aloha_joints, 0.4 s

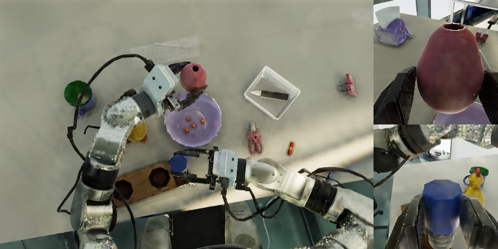R joints -30 -58 50 -25 50 -10 18, 219 21 134, 28 96 -1, 96 -28 -2, 33. L joints -56 26 -17 10 -30 35 -38, 379 -37 167, 42 -88 -23, -90 -43 1, 54. Camera 146 16 822, 21 -3 -98, -16 -99 0
[-0.986, 0.447, -0.304, 0.173, -0.529, 0.613, -0.663, 0.66, -0.520, -1.011, 0.881, -0.443, 0.869, -0.182, 0.316, 0.41]

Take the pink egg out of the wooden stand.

[-0.986, 0.447, -0.304, 0.173, -0.529, 0.613, -0.663, 0.16, -0.504, -0.975, 0.898, -0.378, 0.831, -0.219, 0.345, 0.00]
